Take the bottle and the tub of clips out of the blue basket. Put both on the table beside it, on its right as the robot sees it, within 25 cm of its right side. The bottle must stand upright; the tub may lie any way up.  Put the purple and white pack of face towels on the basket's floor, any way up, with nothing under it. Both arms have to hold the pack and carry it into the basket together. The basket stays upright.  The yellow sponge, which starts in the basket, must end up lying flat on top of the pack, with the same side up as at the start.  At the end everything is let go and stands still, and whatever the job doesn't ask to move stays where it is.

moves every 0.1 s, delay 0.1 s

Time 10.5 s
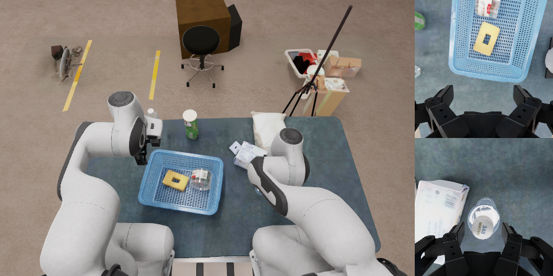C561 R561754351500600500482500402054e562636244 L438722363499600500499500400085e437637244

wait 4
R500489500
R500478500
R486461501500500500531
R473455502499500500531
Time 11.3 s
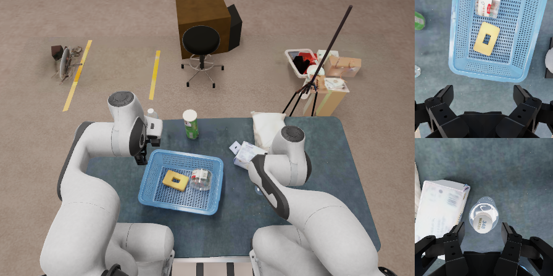C561 R560745351500600500482500402057e563638241 L438722363499600500499500400085e437637244

R449470505499500500528
R437490508499500500520
R431505508499500500512
R432502510
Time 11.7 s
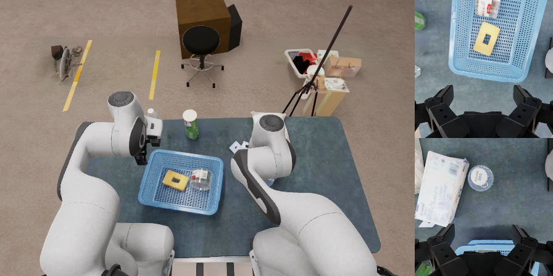C561 R535738353500600499483499402085e564637243 L438722363499600500499500400085e437637244

R433498510
R432499509
R433509509
R435516510
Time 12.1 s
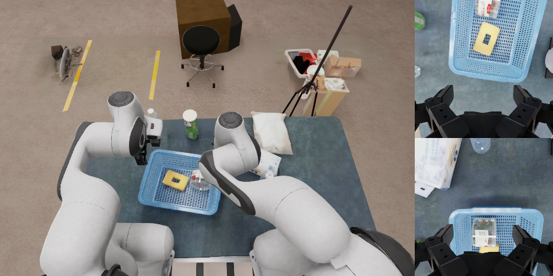C561 R507738356500600500482500402085e560632259 L438722363499600500499500400085e437637244

R450533509
R464544507
R484545506
R491539504
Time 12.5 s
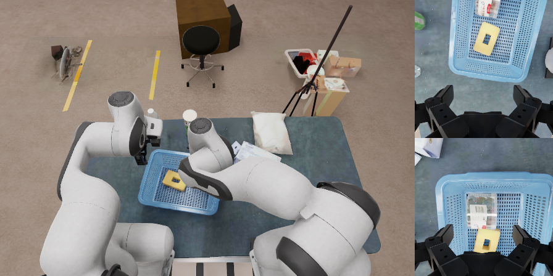C561 R490754358500600499482499402085e553629277 L438722363499600500499500400085e437637244

R498525503
R499517502
R499507502
R499502501
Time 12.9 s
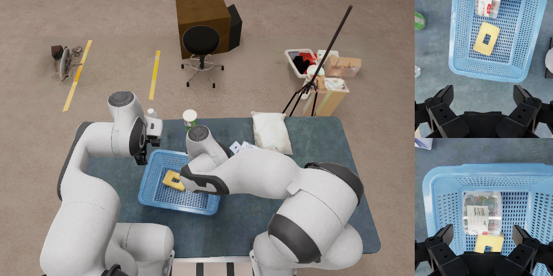C561 R490762358500600499482499402085e551630285 L438722363499600500499500400085e437637244

hold
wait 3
R500509502
R500518502501501500500
R500530501
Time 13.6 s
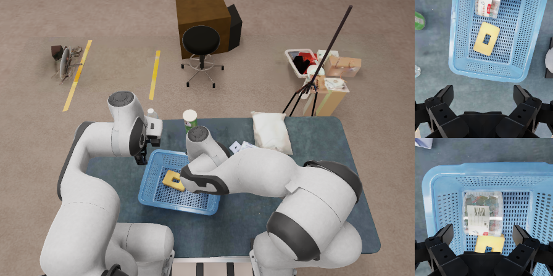C561 R489764358500600499482499402085e550630288 L438722363499600500499500400085e437637244

R500533501
R500529501
R500523502
R500515501
